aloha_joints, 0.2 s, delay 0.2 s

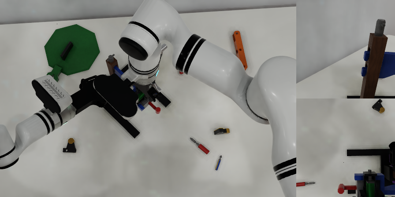R joints 94 100 -136 -43 87 85 -76, 385 -18 199, 3 1 -100, 77 63 3, 21. L joints -32 -97 147 48 -5 30 -47, 450 76 94, 56 -66 -49, -76 -65 0, 32. Camera 111 -3 1038, 29 -3 -96, -9 -100 0
[-0.555, -1.692, 2.561, 0.833, -0.094, 0.518, -0.818, 0.51, 1.637, 1.745, -2.377, -0.749, 1.516, 1.478, -1.331, 0.35]

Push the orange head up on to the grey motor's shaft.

[-0.555, -1.692, 2.561, 0.833, -0.094, 0.518, -0.818, 0.51, 1.637, 1.739, -2.377, -0.751, 1.517, 1.483, -1.330, 0.33]
